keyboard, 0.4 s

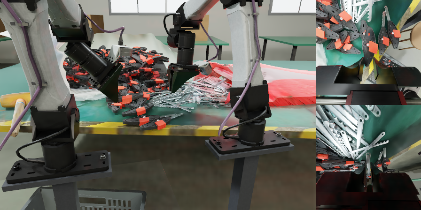R 57 244 800, -7 99 -10, 47 -5 -88, 12. L -138 235 695, 60 72 35, 50 1 -87, 30. Camera 316, 0 36 93, 100 0 0

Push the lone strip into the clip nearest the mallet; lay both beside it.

R> x12 L> w1 x30
